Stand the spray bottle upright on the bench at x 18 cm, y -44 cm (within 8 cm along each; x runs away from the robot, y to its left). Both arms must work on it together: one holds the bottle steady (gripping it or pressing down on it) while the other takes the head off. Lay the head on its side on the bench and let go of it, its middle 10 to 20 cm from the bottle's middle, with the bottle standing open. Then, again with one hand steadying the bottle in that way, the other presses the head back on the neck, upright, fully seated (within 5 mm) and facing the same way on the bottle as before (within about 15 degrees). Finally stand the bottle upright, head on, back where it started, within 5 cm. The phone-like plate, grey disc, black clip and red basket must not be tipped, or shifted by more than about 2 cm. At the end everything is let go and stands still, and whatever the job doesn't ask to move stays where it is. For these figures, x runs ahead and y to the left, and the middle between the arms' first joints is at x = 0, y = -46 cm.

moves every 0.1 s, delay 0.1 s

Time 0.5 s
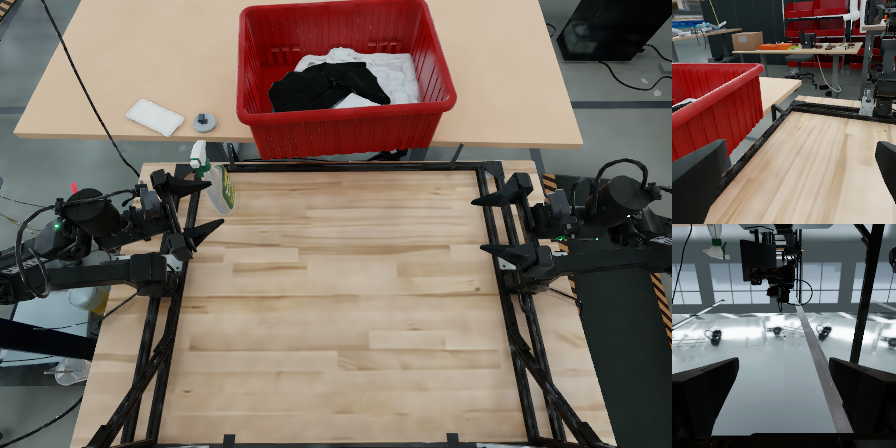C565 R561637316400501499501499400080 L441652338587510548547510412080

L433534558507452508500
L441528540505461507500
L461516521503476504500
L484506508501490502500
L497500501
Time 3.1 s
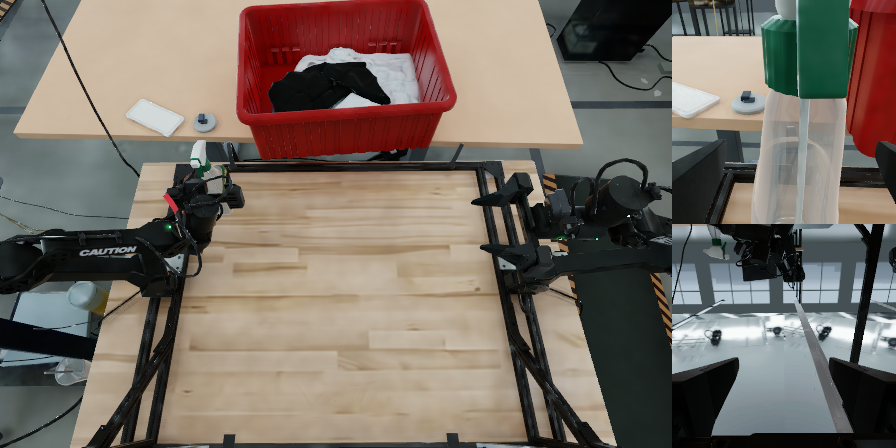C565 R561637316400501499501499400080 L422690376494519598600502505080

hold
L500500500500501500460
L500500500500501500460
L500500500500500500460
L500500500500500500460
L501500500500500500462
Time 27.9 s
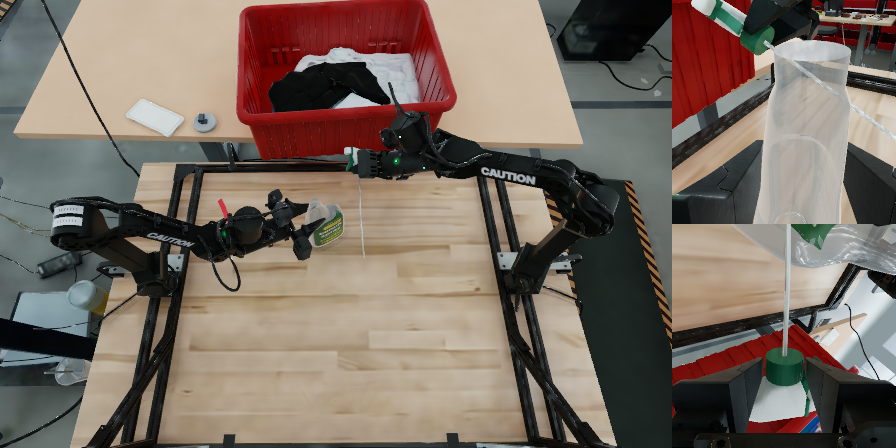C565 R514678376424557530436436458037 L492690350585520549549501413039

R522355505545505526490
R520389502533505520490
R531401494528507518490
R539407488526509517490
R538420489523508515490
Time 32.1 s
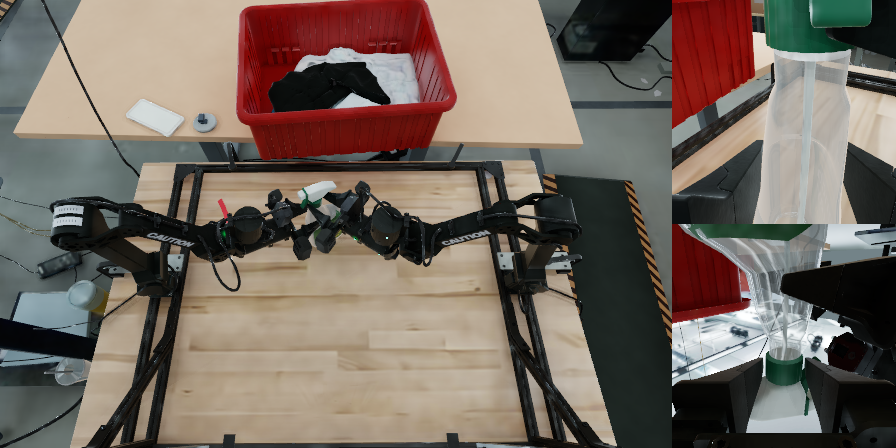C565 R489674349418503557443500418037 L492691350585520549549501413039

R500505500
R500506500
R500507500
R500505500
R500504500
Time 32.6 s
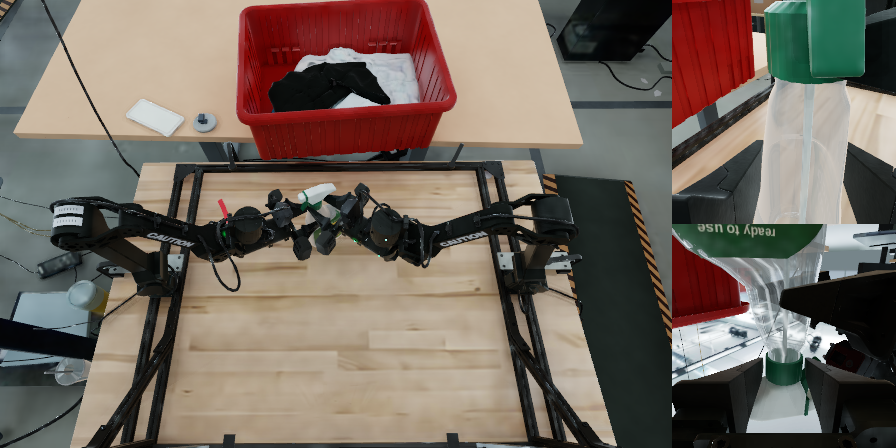C565 R488676349417503556444501417037 L492691350585520549549501413039

R500504500
R500504500
R501505501
R500505500
R500504500
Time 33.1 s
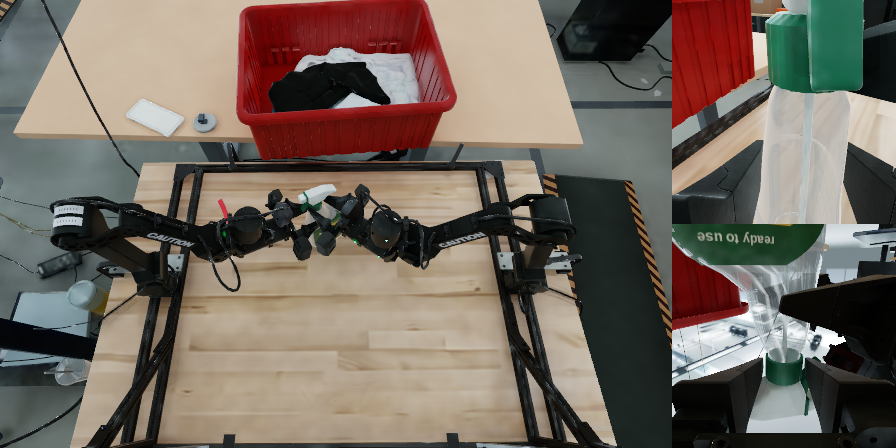C565 R488677349417502556444500417037 L492691350585520549549501413039

R500503500
R500504500
R500504501
R500503500
R500502500
R500503500
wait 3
R500501500499500500519
R500501500500500500519
R500500500500500500517
R500496500
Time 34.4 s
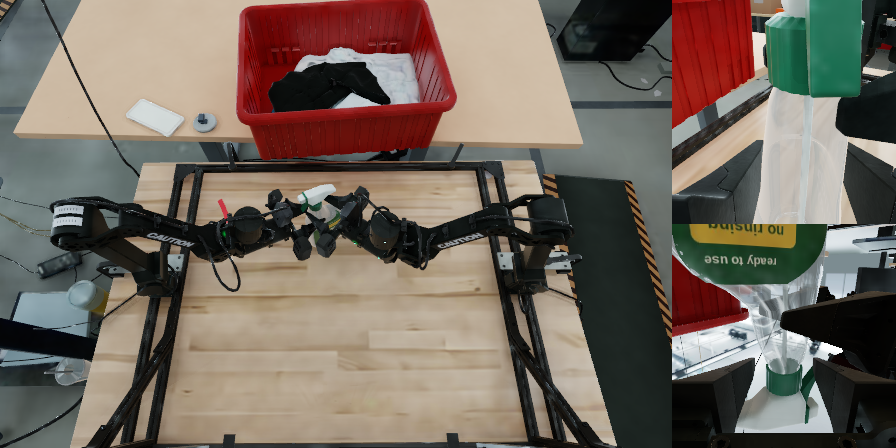C565 R489680349418504556443501418054 L492691350585520549549501413039

R500495500
R500498500
R500498500
R504497497
R508496494
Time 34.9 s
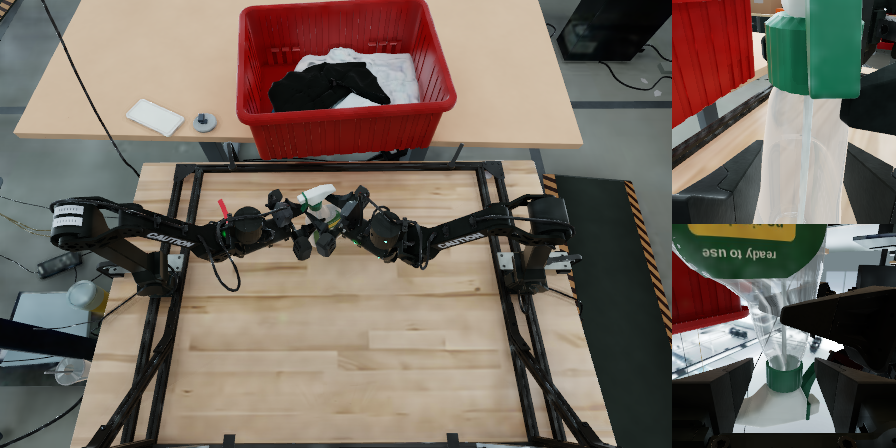C565 R489678349418503557443501418054 L492691350585520549549501413039

R508497494
R507498495 L500498500
R507498496
R507498495 L500498500
R506499495 L500498500
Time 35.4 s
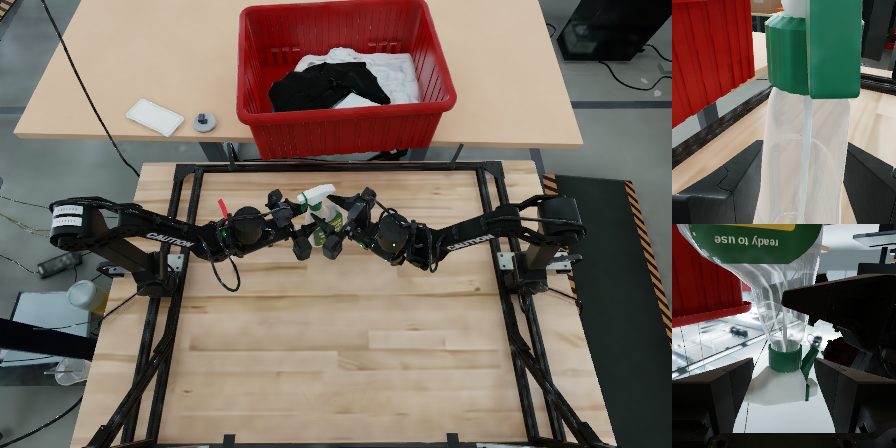C565 R492676346418503557443501418054 L492690350585520549549501413039

R506499496 L500497500
R506498496 L500497500
R505499496 L501497500
R504499498 L501497500
R505495497 L500493501
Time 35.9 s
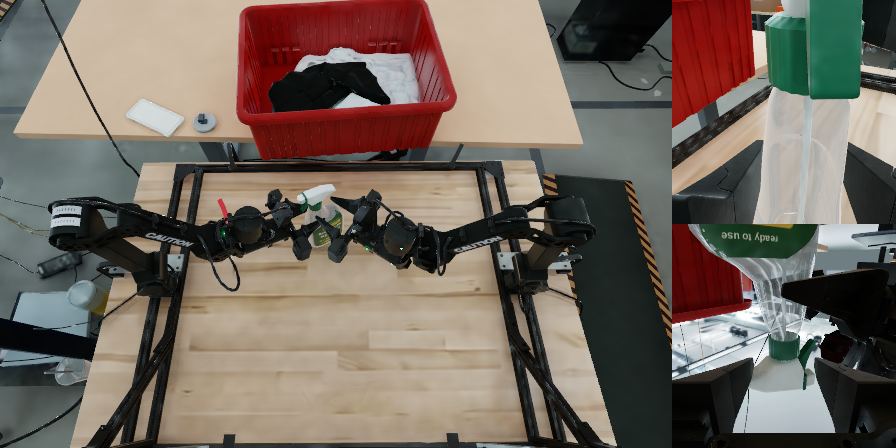C565 R495675344418503557443501418054 L491690350585521549549501413039

R507491496 L500490501
R508488495 L501489500
R505493497 L501490500
R502498498 L501493500
L500495501
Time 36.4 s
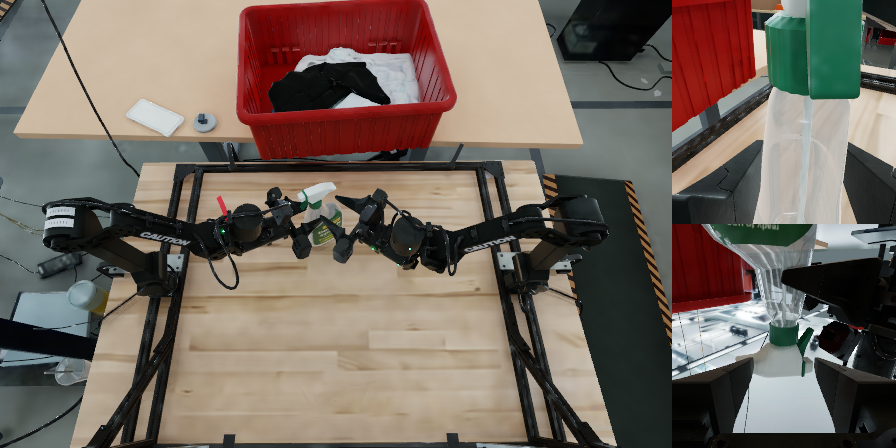C565 R497671342418503557443501418054 L491689350585522549549501413039

L501495501
L501496500
L501496500
L501497500
L500498501
hold
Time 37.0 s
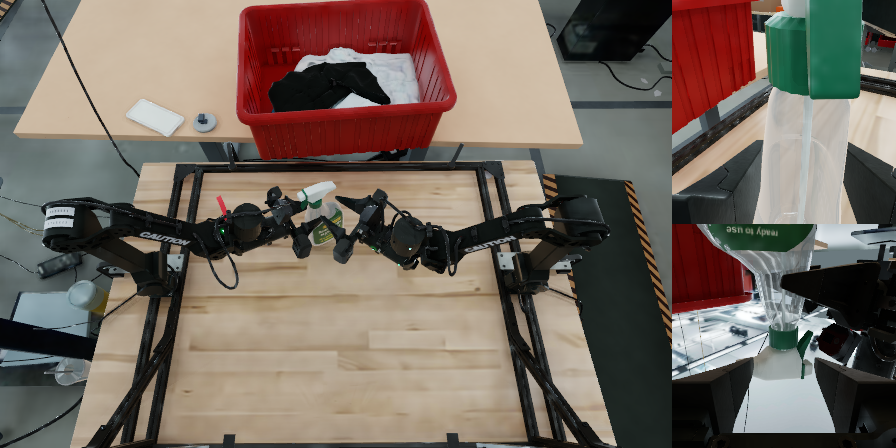C565 R497671342418503557443501418054 L492688350585521549549501413039

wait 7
L496501504500498500490
L486500513499492501490
L470501525498484501490
L454502535497476501490
L439504541497470502490
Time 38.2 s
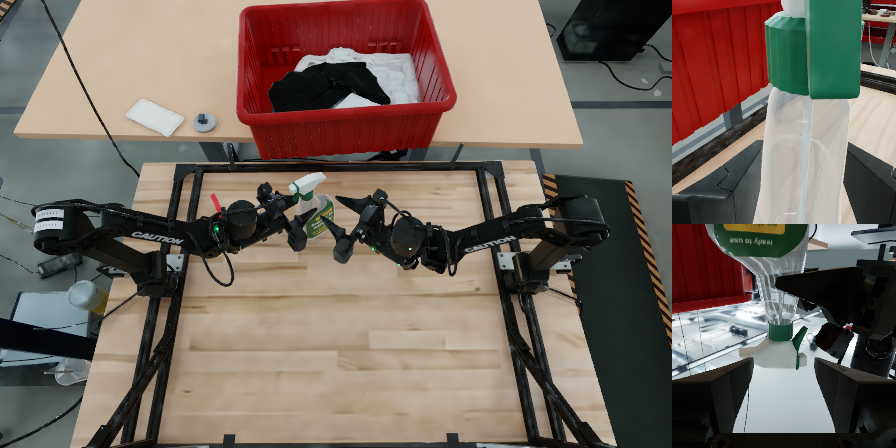C565 R498671342418503557443501418054 L484687356577522560562500421039

L428503541497466502490
L420503536499464501490
L416503529501464500490
L418503520502465500490
L424502513502468501490
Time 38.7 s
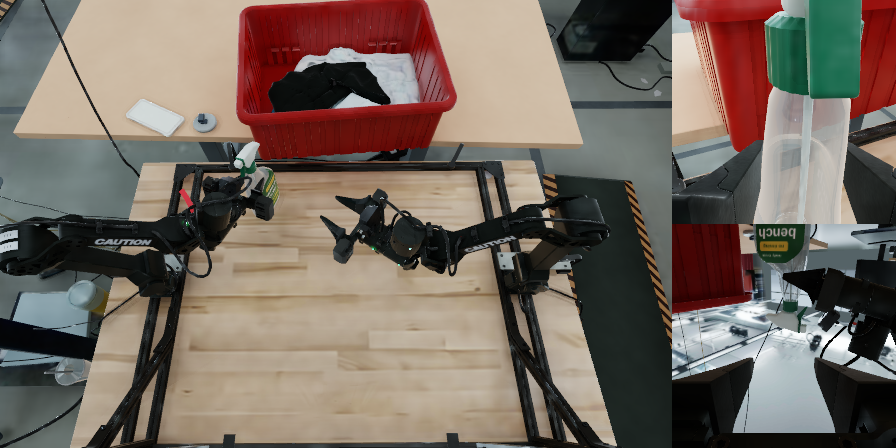C565 R498671342418503557443501418054 L447688374530523593595501469039

L435501506503473501490
L451501502503480501490
L470500500503488500490
L487500500501495500490
L497500500
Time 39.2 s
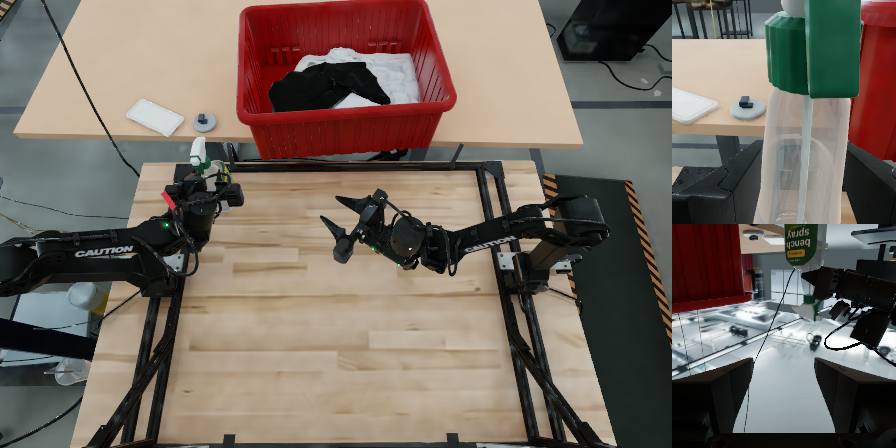C565 R498671342418503557443501418054 L422687376495518598600502505039

hold
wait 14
L500502499
L500504499
L500505500
L500505500
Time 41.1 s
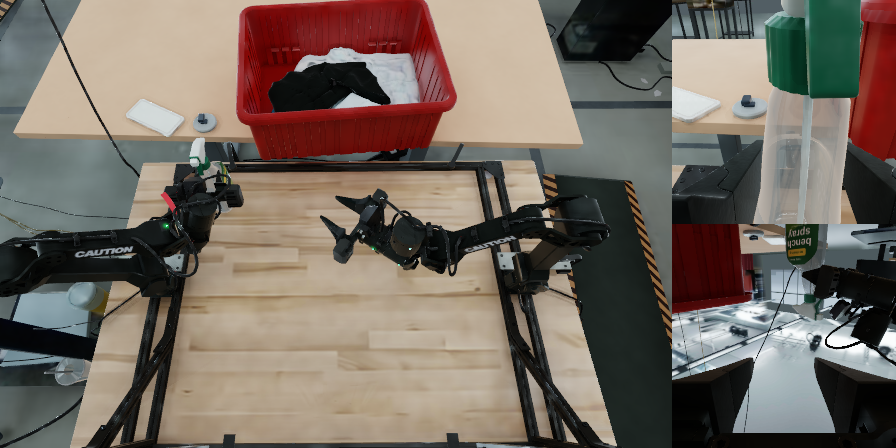C565 R498671342418503557443501418054 L422688376495518598600502505039

L500505500
L499505500
L499504500
L499503500
L500503500
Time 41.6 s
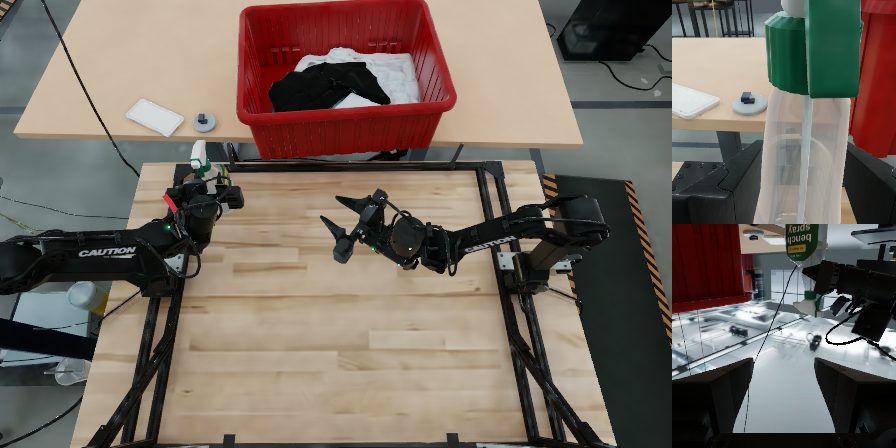C565 R498671342418503557443501418054 L422690376495518598600502505039

L500502500500500500540
L499501500500500500540
L499501500500500500537
L500502500500500500517
hold
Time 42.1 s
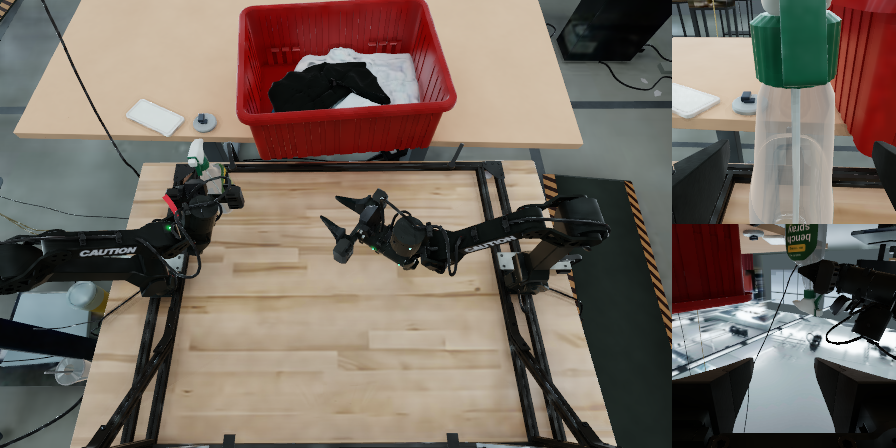C565 R498671342418503557443501418054 L421690376494518598600502505078

hold
hold
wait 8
L500500498
L501499493499502500500
L502498487499503500500
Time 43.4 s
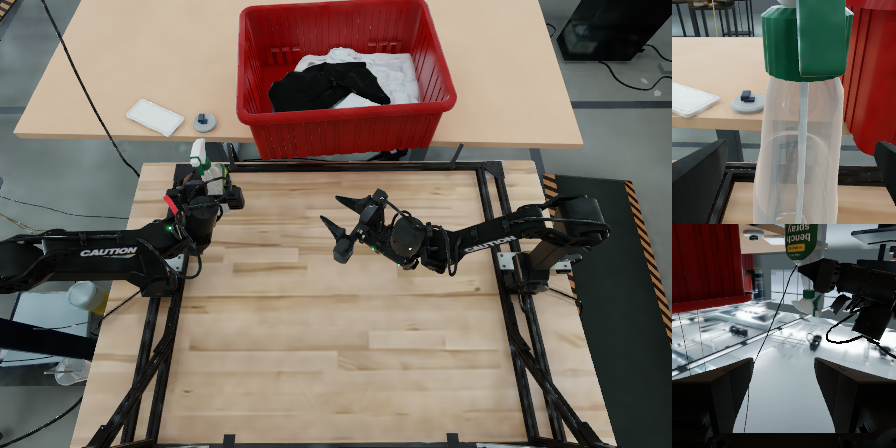C565 R498671342418503557443501418054 L422691376495518598600502505079

L502497483499504500500
L500496481500505500500
L498496480500506500500
L497496481500506500500
L497495484501505500500
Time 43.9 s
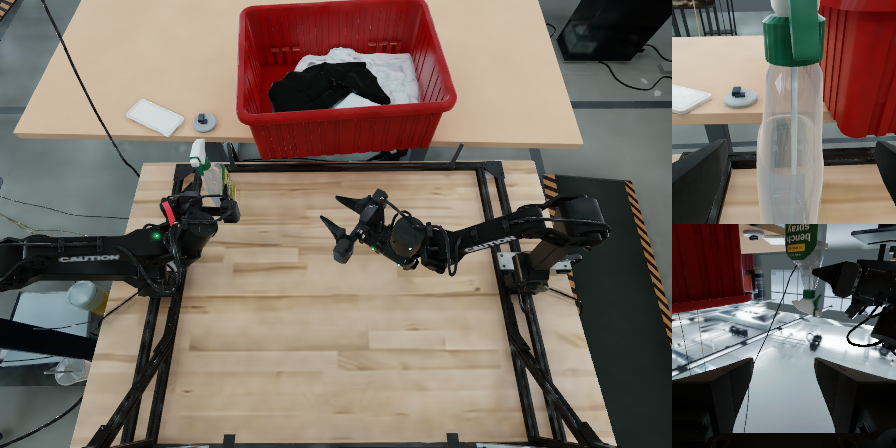C565 R498671342418503557443501418054 L422689366505519598600503495079

L497496488501504499500
L497497493
L498498497
hold
hold
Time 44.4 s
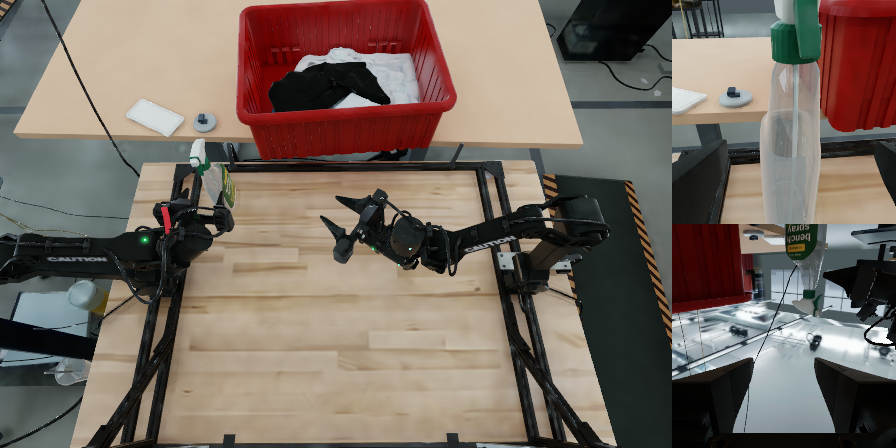C565 R498671342418503557443501418054 L421688362508519598600502491079

hold
hold
hold
hold
hold
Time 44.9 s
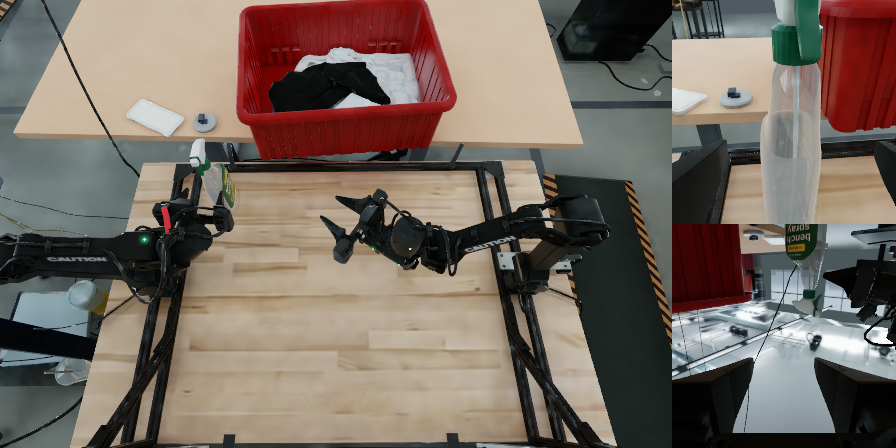C565 R498671342418503557443501418054 L421688362508518598600502491079

hold
hold
hold
hold
hold
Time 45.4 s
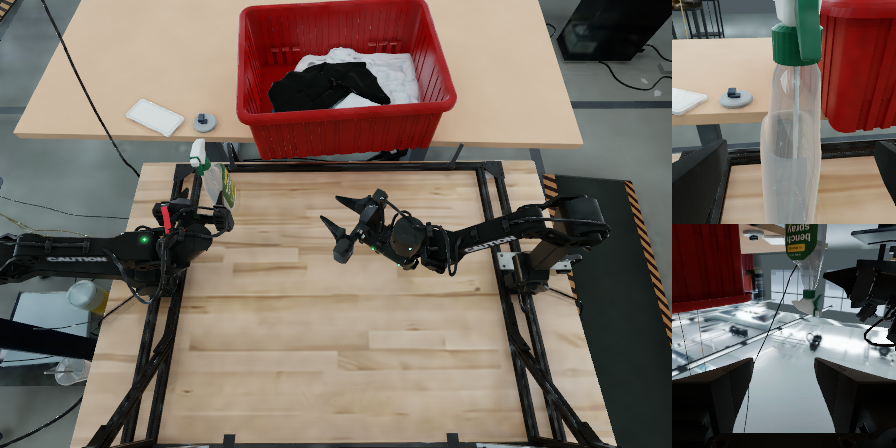C565 R498671342418503557443501418054 L421688362508518598600502491079

hold
hold
hold
hold
hold
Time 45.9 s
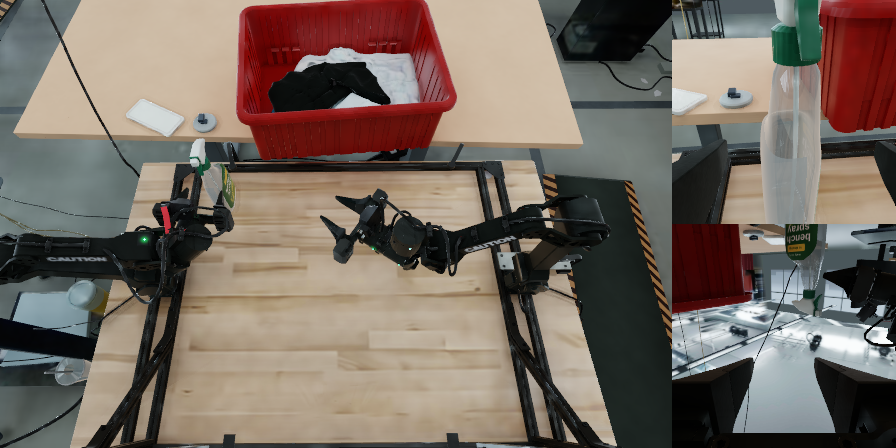C565 R498671342418503557443501418054 L421688362508518598600502491079

done
